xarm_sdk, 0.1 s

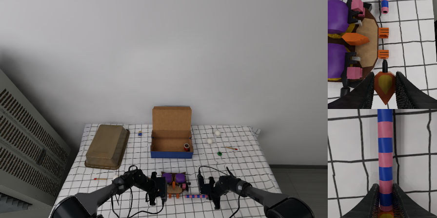R 159 -188 26, 0 18 -98, 100 2 1, 14. L 158 61 93, -1 -50 -86, -100 0 2, 23. Camera -67 48 936, 69 1 -73, 1 -100 0
right.set_servo_cartesian([158.7, -188.2, 26.0, 179.7, -10.1, 91.2])
right.set_gripper_position(117)
left.set_servo_cartesian([158.0, 61.2, 92.9, 179.0, -30.2, -89.3])
left.set_gripper_position(198)

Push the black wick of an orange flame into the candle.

right.set_servo_cartesian([158.6, -179.1, 20.9, 180.2, -10.1, 90.1])
right.set_gripper_position(0)
left.set_servo_cartesian([161.4, 58.4, 92.4, 179.7, -30.3, -89.6])
left.set_gripper_position(0)
